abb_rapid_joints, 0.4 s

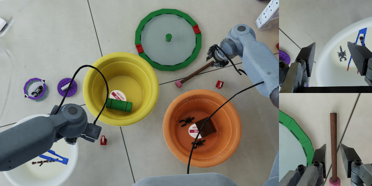R joints -14 60 -41 45 155 -17 54, 551 -263 68, 6 16 -99, -86 -49 -13, 23. L joints 15 -28 63 -112 25 37 63, 282 278 154, 1 13 -99, -93 37 4, 51. Camera 112 53 1433, 23 -1 -97, -6 -100 0
T_ROB_R: MoveAbsJ [-13.9,59.8,-41.5,45.0,154.6,-16.7,54.0], vmax, fine, tool0;
T_ROB_R: g_MoveTo 22.9;
T_ROB_L: MoveAbsJ [14.8,-28.2,62.5,-111.7,25.0,37.1,63.3], vmax, fine, tool0;
T_ROB_L: g_MoveTo 50.7;

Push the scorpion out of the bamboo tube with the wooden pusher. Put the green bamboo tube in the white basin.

T_ROB_R: g_MoveTo 23.9;
T_ROB_L: MoveAbsJ [13.5,-45.1,54.0,-97.3,21.2,37.4,71.0], vmax, fine, tool0;
T_ROB_L: g_MoveTo 52.2;
